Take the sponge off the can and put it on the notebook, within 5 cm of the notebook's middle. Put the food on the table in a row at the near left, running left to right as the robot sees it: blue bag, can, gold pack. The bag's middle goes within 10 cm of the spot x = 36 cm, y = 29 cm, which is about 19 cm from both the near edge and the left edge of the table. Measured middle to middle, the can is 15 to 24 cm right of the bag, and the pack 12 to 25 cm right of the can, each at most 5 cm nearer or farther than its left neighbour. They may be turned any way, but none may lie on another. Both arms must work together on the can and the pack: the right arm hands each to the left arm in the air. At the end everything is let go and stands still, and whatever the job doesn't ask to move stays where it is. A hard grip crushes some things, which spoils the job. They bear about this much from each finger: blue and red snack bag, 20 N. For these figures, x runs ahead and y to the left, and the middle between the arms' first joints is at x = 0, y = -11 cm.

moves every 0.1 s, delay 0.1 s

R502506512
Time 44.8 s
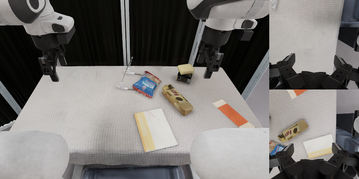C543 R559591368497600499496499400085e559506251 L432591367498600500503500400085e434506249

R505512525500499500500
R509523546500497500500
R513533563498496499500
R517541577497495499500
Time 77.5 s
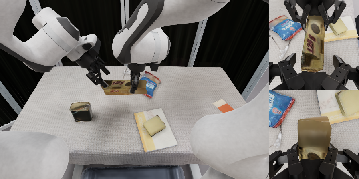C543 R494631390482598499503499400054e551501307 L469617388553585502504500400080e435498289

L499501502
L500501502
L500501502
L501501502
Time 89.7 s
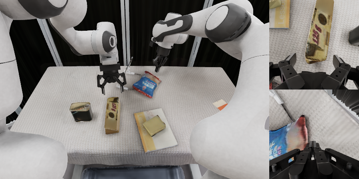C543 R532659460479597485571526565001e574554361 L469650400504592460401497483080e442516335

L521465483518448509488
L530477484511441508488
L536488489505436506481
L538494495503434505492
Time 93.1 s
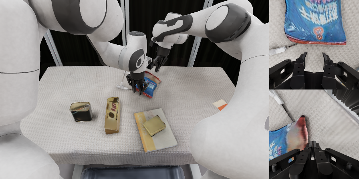C543 R532659460479597485571526565001e574554361 L501660413500600500580500440032e461521334

L499500496
L499500496
L499500497
hold
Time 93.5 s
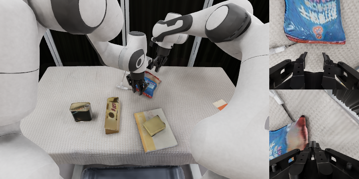C543 R532659460479597485571526565001e574554361 L501660412500600499580500440032e461521334

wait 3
R499503501 L500502502
R498505502 L500505503
R498507503 L501506504
R498509503 L501509504
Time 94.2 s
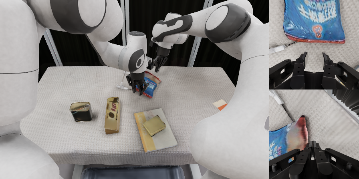C543 R532659460479597485571526565001e574555361 L501660412500600499580500440032e461521334

R499511504 L501512504
R499510504 L501513504
R500510504 L501515504
R500509505 L501517505
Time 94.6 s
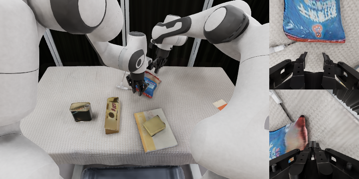C543 R531662460479597485571526565001e574556362 L501660411500600499580500440032e461521334

R501509505 L501515505
R501509505 L502514505
R501509506 L502511506
R500510506 L502510506
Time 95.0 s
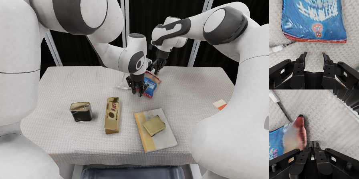C543 R531664459479596485571526565001e574557362 L501662411500600499580500440032e461522334

R500510506 L502509506
R500510506 L502509506
R501511506 L502509506
R501513506 L502507505
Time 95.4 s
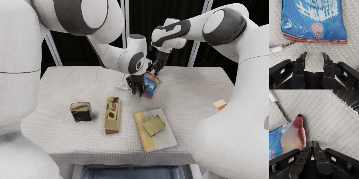C543 R531665459479596484571526565001e574557362 L501663411500600499580500440032e461522335

R501516506 L502504505
R501518506 L501501504
R500500500 L500500500
L500500500
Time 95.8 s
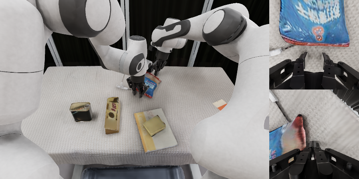C543 R531665459479596484571526565001e574557362 L501665413500600500580500440032e462524336

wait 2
L499502499
L499505499
L499507499
L500508499
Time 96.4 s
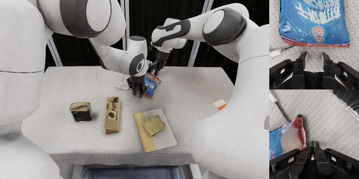C543 R531665459478596485571526565001e574557362 L501665413500600499580500440032e462524336

L500509499
L500500500
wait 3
L501499501
L502499503
L504499506
L506499508
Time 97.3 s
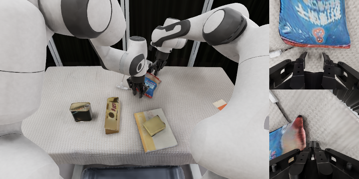C543 R531665460478597485571526565001e574557362 L502665413500600500580500440032e462525337

L507499509
L507500509
L506500506
L506500505
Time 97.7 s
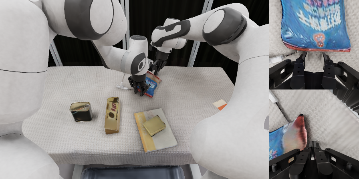C543 R531665460478597485571526565001e574557362 L503665416500600501580500440032e463526338

L507499507
L508499508
L509499509
L509499510
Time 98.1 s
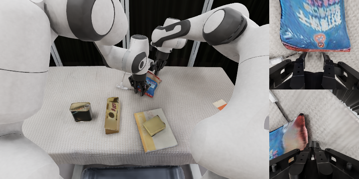C543 R531665460479597485571525565001e574557362 L504666417500600499580500440032e463527338

L509499509
L508499509
L508499509
L508499509
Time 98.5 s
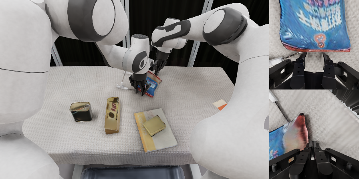C543 R531665460479597486571525565001e574557362 L504666417499600498580500440032e464527339

L508499509
L508499509
L508499509
L508499509
R497500496496500503499 L508499510
R496500494494500506499 L509499510
R493500492491500509499 L509499511
R489500491488500513499 L510499512
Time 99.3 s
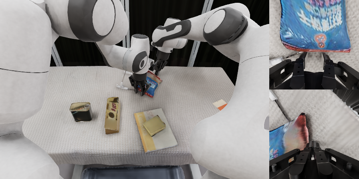C543 R533665459479596484571526565001e574558362 L504666417499600498580500440032e464527339

R482498491487500516499 L510496512
R476497491486500517499 L511493513
R474493493489501515499 L511486513
R474489494492501512499 L511479514503500499500
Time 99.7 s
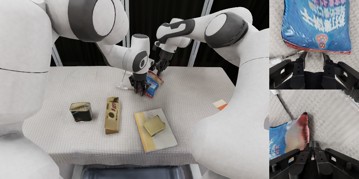C543 R535665457472593476568537563001e576561363 L504666417498600497580499440032e464527339

R475480495494501509499 L511467515504500498500
R476471495495500508499 L512455516504500498500
R478464494494500507499 L511447515504500498500
R480460492494500506499 L511442515505500498500
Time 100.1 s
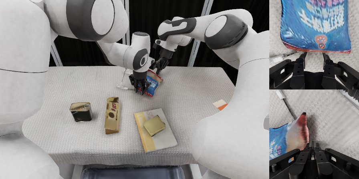C543 R533661458468591475567541562001e576562363 L504662417498600496580499439032e463526338

R481468491494500506499 L510453514505499498500
R481478490495501505499 L510465514505499498500
R480488488494501505499 L509477512505499498500
R480494487494501505499 L509484511505499498500
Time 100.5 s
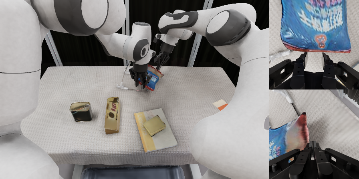C543 R533654459468591475566541563001e576559362 L504653417498600496579499439032e461522334

R480495487494501506499 L509487511504499498500
R480495487494501506499 L509486512505499498500
R480495487494501506499 L508486512505499498500
R480495487494501505499 L508486512505499498500
R480482476496501504499 L506474499505500498500
R481470465497502502499 L504461486505500498500
R480455451497502502499 L502446471505501498500
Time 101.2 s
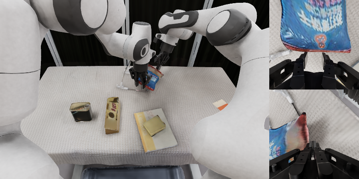C543 R533653458468591475566541563001e577557361 L504652417498600496579499439032e461520333

R481444439496503502499 L501434461505501497500
R481438431495504502499 L499428454504502497500
R481439427495505501499 L498427451504502497500
R475444427495505501499 L492431451504502497500
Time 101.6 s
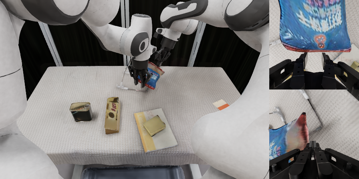C543 R532639447467591476566541564001e582541353 L503639406498600496578499438032e456511322

R470448428496505501499 L486436451505502497500
R455458434496505501499 L472446457505502497500
R443466439496505501499 L460455462505501497500
R430479449496505501499 L448468471505502497500
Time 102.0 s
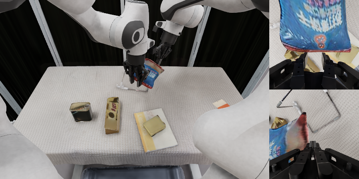C543 R526625432466591476567541562001e582524340 L497624391497600495577499437032e446502306

R421488458496505501499 L438478480505502497500
R416494465496506502499 L433486488506503497500
R413496470496505502499 L432490492506503496500
R412496473496505503499 L434491493506503496500
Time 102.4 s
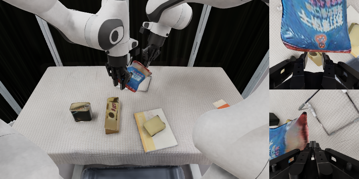C543 R509623422467592477569540561001e576518335 L478621382496600494577499436032e436498292

R412495475496505503499 L436492494506503496500
R412494477496505503499 L437492493507503496500
R411494477496505504499 L438492493507503496500
R411495478496505504499 L439492493508503496500
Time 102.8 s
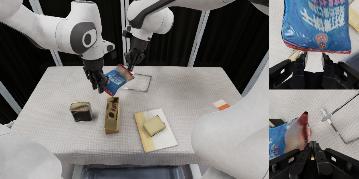C543 R489624416468592478571539559001e569518337 L456621378496600493575498434032e429498284

R410496479496505505499 L440492492508503496500
R408497480496505505499 L441493492507503496500
R407497481496504505499 L442493492507504496500
R405497483496504505499 L442494492507504497500
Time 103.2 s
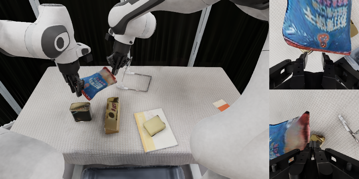C543 R470625409468592479572538557001e561518339 L434622374497600494574498433032e425499276

R404497485496504505499 L443494492507504497500
R403497486496504505499 L445495491507503497500
R403497487496505505499 L446496491507504497500
R403497488497505505499 L447497490507504497500
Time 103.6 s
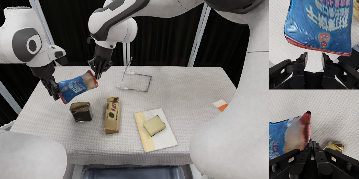C543 R450626403467592479573539556001e551522342 L411622370497600494573498432032e423500271

R403498489497505505499 L448498490506504497500
R404501489498505504499 L449502491505504498500
R404505490498505504499 L449506492505504498500
R410518491498505505499 L453520494504505498500
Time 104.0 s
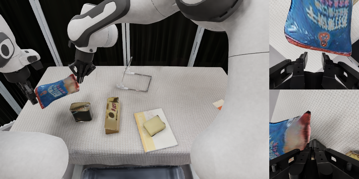C543 R429627398467592479574539554001e540528346 L391623365499600497572499431032e422500269

R415529491498505505499 L456534495503505499500
R427544493497506505499 L467551497501505500500
R438554494497506505499 L477563499500504500500
R448557497498506504499 L487568501499504499500
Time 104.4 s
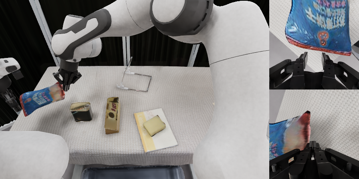C543 R413637393466592479575540553001e529537348 L374631361499600501570501429032e420500276

R454556499499506504499 L494570502498504499500
R461542501499506504499 L501561503498503500500
R465528503499505504499 L505551504498502501500
R469516504500505504499 L509540506
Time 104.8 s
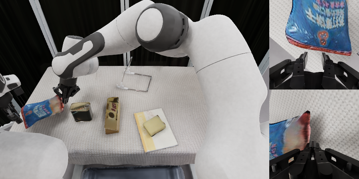C543 R408656391466591478576541551001e522548351 L368649359500600501569501427032e420501301

R471509506500504504499 L512532507
R472506506501504504499 L513526508
R472505504500504504499 L513523507
R472504502500503504499 L512518506501501497500
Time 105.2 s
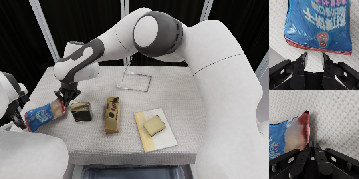C543 R407661392465591478576541550001e521553353 L368659359497600499568501427032e422506317

R472503502500503504499 L512514506501501497500
R472501502501503504499 L512509507501500497500
R473500502501503504499 L512505508502500497500
R476499505504503499499 L510502506502500497500
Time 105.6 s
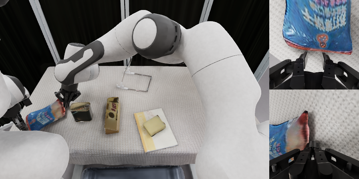C543 R407663392465591478576542550001e520554353 L368663359497600498568500426032e422508322

R480498507506502495499 L507501503502500497500
R482497510508503491499 L505501500502500497500
R485495511509503488499 L503501496502500497500
R489492515508503490499 L501501494502500497500
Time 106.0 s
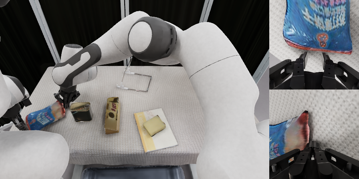C543 R406665392470594481578535552001e517555351 L367663359497600498568500426032e421508322

R492490518507503493499 L500501492502500497500
R496491521505504497499 L498501490502500498500
R500492524504504499499 L498501489
R501487524504504499499 L498495489
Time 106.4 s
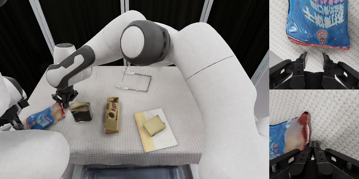C543 R406665393477596485580528554001e514554348 L365663357498600498567500426032e420508322

R500480523503504500499 L499489490
R499466520503503500499 L500474490
R498453518502503500499 L502461491502501497500
R497440515502503501540 L509445494503499496540
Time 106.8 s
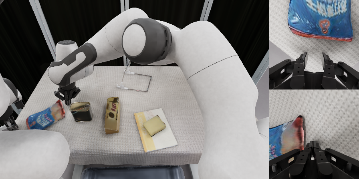C543 R408662397478597487580526554001e515552348 L360661354495600497567501426032e419507319

R496430512501503501540 L518437496504499494540
R495427508501503501540 L525433496505498493540
R495426504500503501540 L529432497506499492540
R494446502499504502540 L528450497507499492528
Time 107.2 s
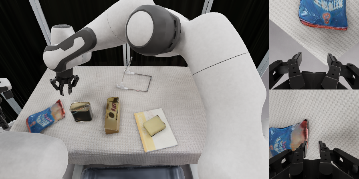C543 R409645400479597489580524555033e517545346 L357644354493600495567500426062e419501300

R493466501499504502540 L523469496506500493517
R493484501498504503533 L520487495503500495506
R493493501498504503521 L518499493500501496500
R492495501498504503508 L517504493499501497500
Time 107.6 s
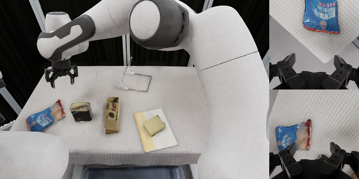C543 R409635400480597490580523556081e519539344 L359633355497600501568502427084e417500280

R491492503498504503500 L516504494
R490492503499504503500 L513502495
R491492504500503503500 L508500496
R493494504 L504497498
